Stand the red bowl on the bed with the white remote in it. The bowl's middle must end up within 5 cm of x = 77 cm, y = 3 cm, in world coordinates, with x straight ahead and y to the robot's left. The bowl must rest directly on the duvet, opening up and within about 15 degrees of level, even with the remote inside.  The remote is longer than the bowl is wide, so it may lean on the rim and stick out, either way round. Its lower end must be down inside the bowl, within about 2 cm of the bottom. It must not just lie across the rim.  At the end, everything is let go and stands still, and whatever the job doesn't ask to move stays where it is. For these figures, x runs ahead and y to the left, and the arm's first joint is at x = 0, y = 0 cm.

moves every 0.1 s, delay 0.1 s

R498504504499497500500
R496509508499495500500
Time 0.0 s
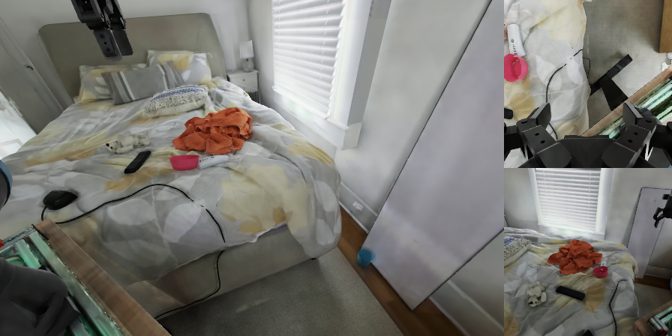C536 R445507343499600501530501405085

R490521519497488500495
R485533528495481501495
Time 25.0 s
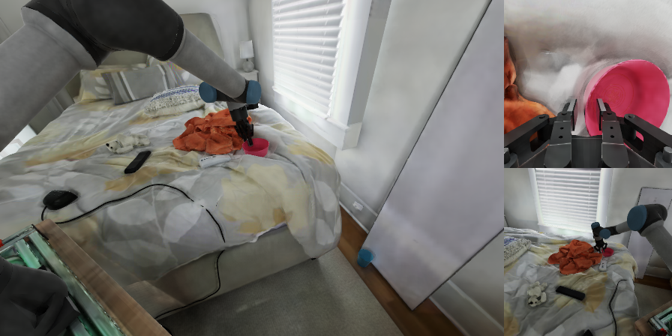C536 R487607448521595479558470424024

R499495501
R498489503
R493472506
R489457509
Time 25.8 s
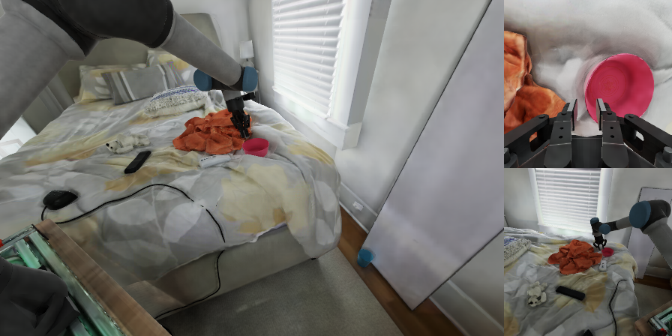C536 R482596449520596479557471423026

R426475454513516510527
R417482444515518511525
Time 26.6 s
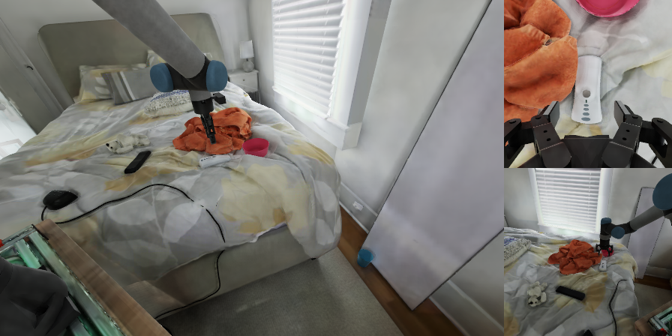C536 R449590428502600497538496408067

R486541491503503502500
R493536495
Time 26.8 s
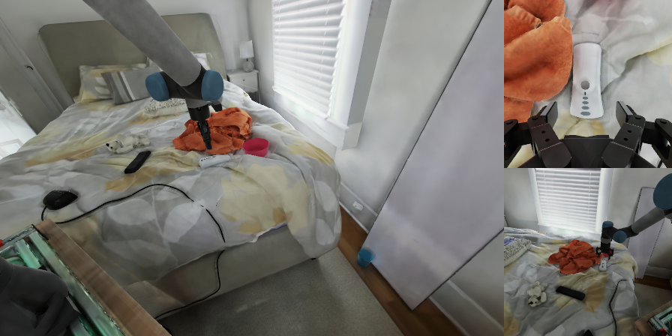C536 R446595425501600499536499407070

R496526497
R498517498
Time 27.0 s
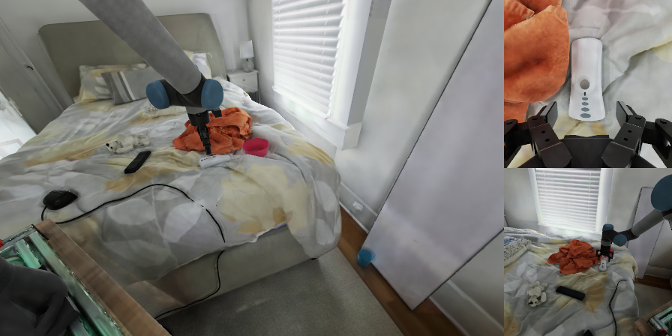C536 R445599425500600500535500406070

R498511499
R499508499
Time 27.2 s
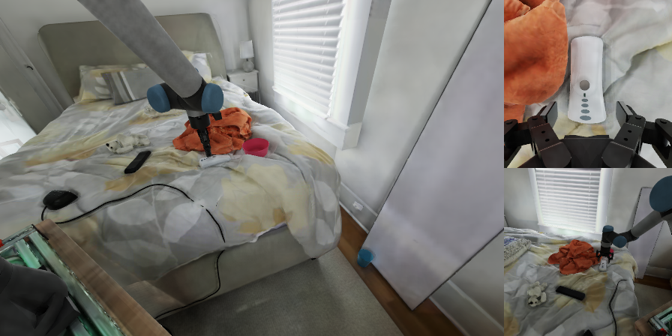C536 R445600425500600501535500406070

R499506499
R499505499
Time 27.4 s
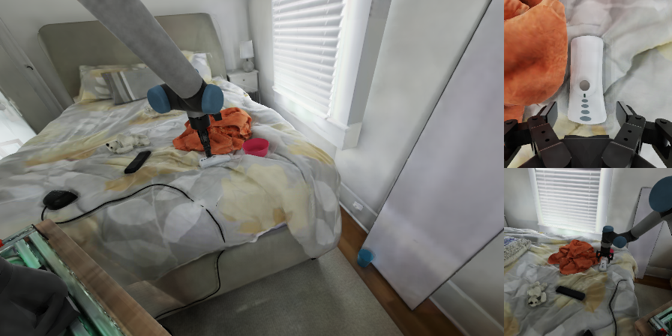C536 R445601425500600501535500406070

R499504499
R499503499
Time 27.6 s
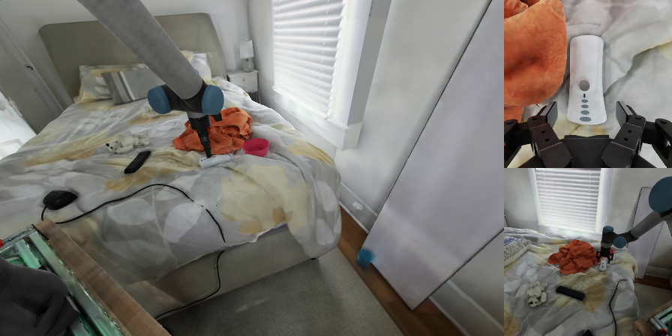C536 R444602424500600500535500406070

hold
hold
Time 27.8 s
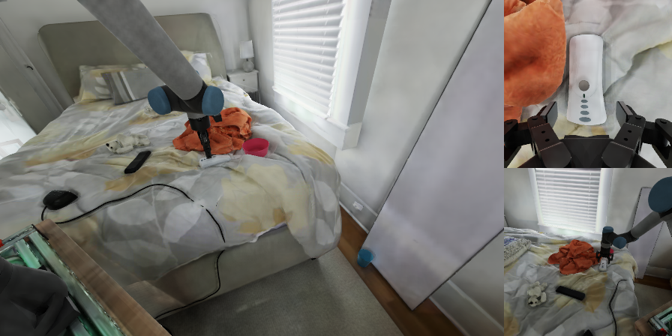C536 R444602424500600500534500406070

hold
hold
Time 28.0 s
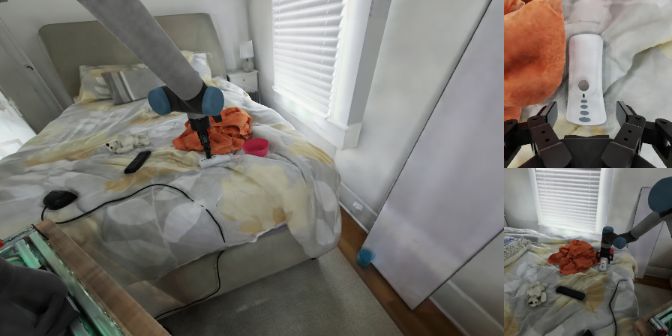C536 R444603424500600500534500406070

hold
R500503500
R499507501
R499511501
R499514500
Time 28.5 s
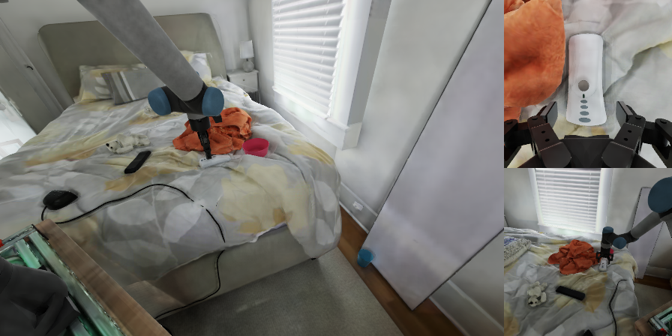C536 R444603424500600500534500406070

R498515500
R498516500
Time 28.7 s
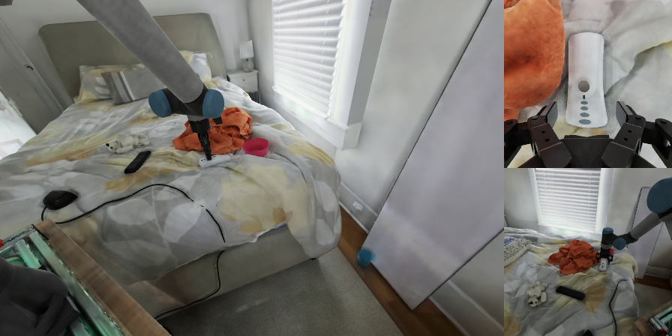C536 R444604424500600500534500406070

R498516500
R498517500
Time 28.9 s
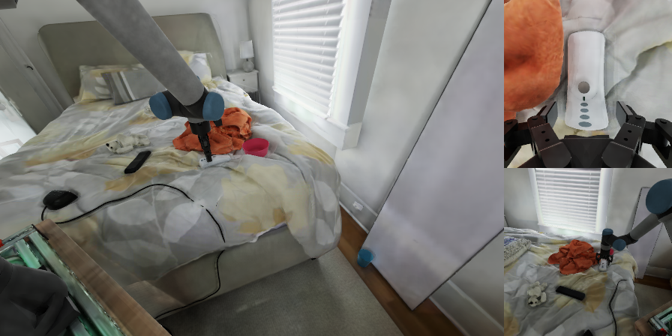C536 R444606424500600500534500406070

R498517500
R498517500
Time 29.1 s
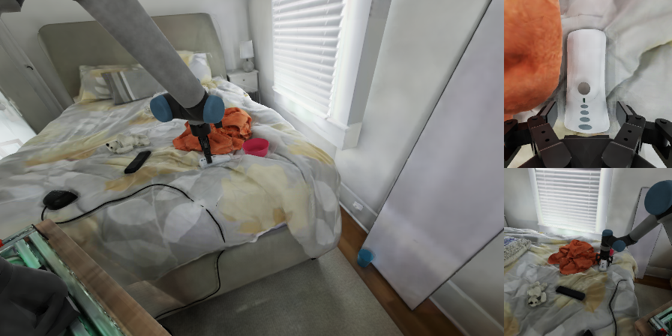C536 R444609424500600500534500406070

R499515500
R499511500500499500460
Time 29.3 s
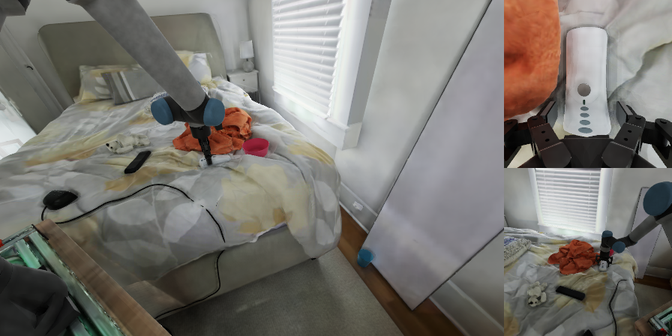C536 R443611424500600500534500406070

R500507500500499500460
R500503501500500500460
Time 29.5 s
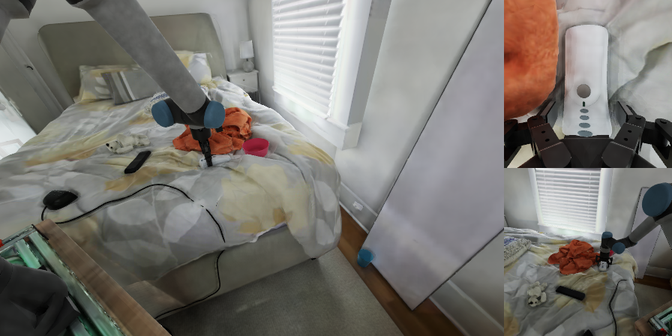C536 R443612424500600500535500406070

hold
R500500501500500500460
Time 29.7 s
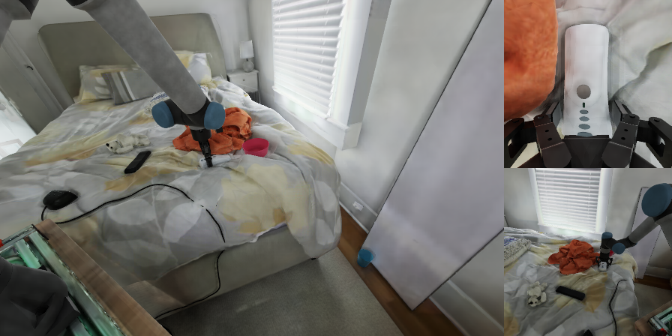C536 R443613424500600500535500406057

R500500501500500500460
R500500501500500500460
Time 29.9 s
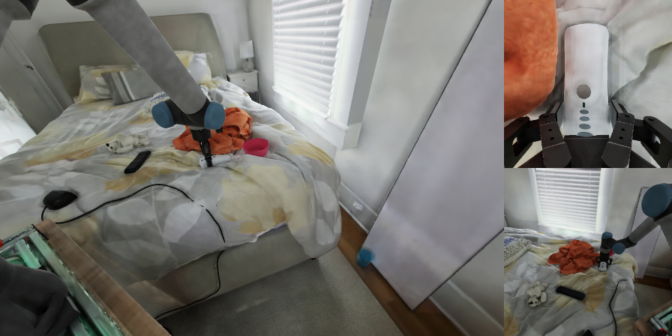C536 R443613424500600500535500406054

R500495500500500500460
R500490500
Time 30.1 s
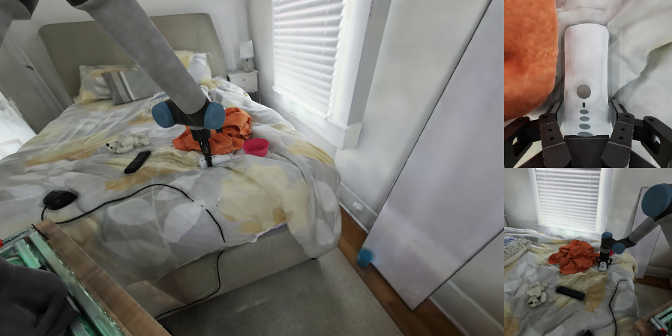C536 R443613424500600500535500406054

R502481492500504500490
R504472483500508500490
R508458477500511500490
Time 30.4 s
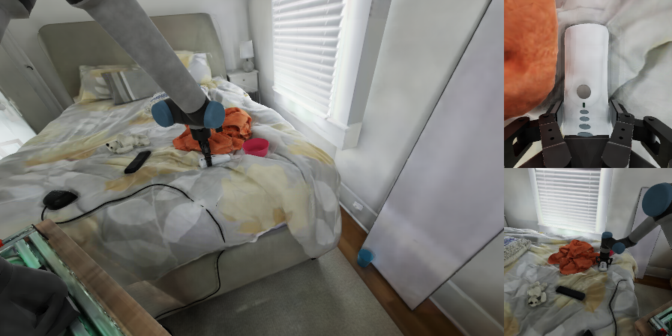C536 R443611424500600500534500406053

R511447473500512500490
R517439479500509498490
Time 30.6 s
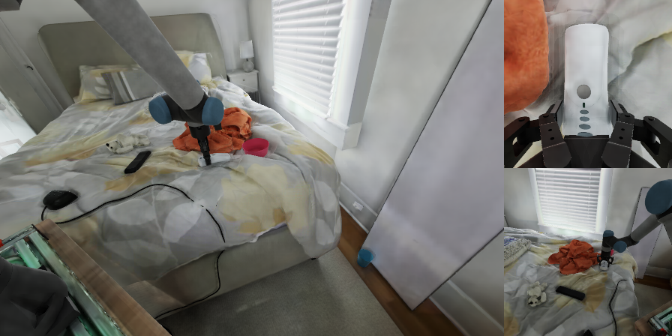C536 R443609422500600500531500405053

R522434485501506497490
R536443499503504491490
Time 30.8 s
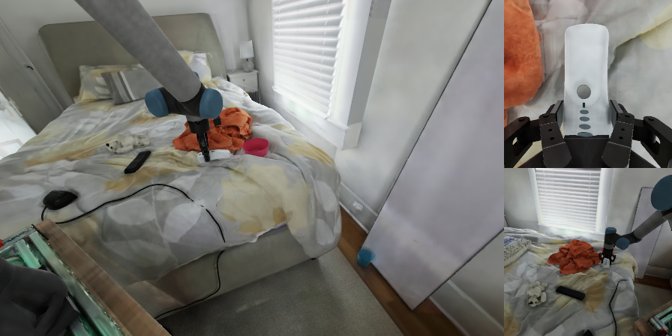C536 R445601418500600500526500403053

R549453510504502485490
R566467524506501477490
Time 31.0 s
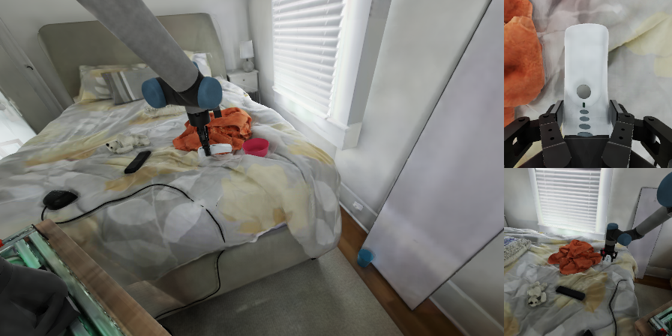C536 R449594418502600500524500403053

R581478535507501471490
R590485542508501467490
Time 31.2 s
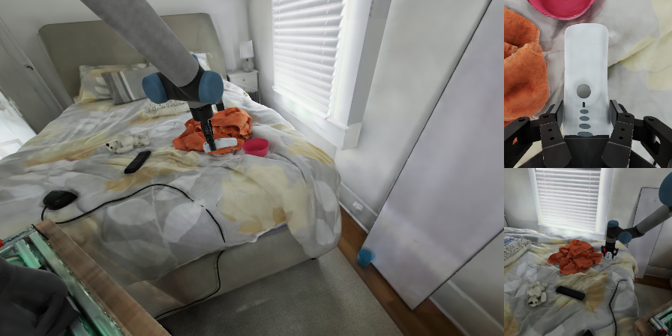C536 R456590420511599502524500403053

R595490545509501465490
R590495543509501467490
